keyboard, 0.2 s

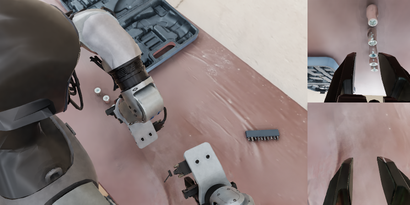R 84 608 140, -23 82 52, 92 0 40, 28. L -74 664 317, -24 89 38, -83 1 -55, 27. Camera 710, 0 89 45, 100 0 0

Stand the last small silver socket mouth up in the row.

L> a29 r25 w33
